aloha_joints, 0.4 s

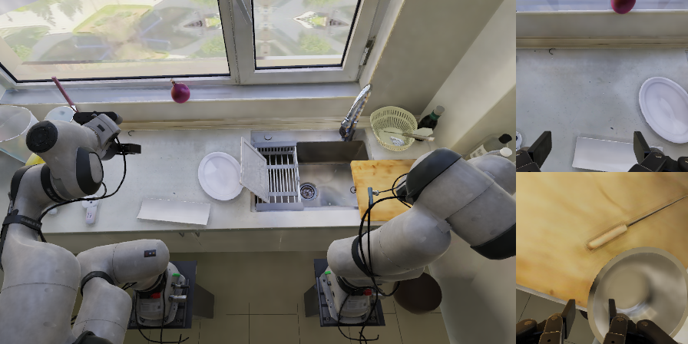R joints -2 -2 -53 -160 -18 171 -63, 268 -696 111, 12 -19 -97, 41 -88 23, 40. L joints 8 -63 3 -162 -3 127 12, 350 405 406, 48 -1 -88, -1 -100 0, 89. Camera -168 -44 1180, 49 1 -87, -1 -100 -2
[0.143, -1.102, 0.059, -2.831, -0.048, 2.213, 0.206, 1.00, -0.039, -0.036, -0.924, -2.792, -0.318, 2.992, -1.105, 0.45]

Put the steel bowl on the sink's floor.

[0.143, -1.102, 0.059, -2.831, -0.048, 2.213, 0.206, 1.00, -0.261, 0.154, -0.580, -2.763, 0.201, 3.106, -1.475, 0.44]
